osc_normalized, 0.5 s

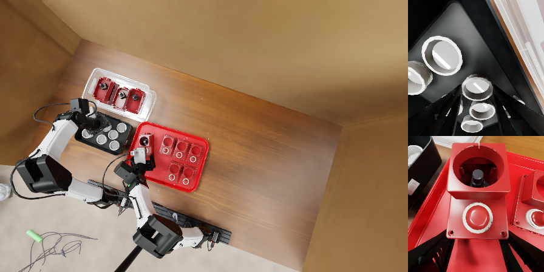R 257 161 23, 58 21 -79, 36 -93 1, 67. L 326 434 29, 4 4 -100, 79 -62 0, 52. Camera 365 -132 944, 10 4 -99, 34 -94 0

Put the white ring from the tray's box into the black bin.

[0.000, 0.000, 0.000, 0.000, 0.000, 0.000, 0.45, 0.000, -0.009, 0.002, -0.019, 0.000, -0.003, -0.44]
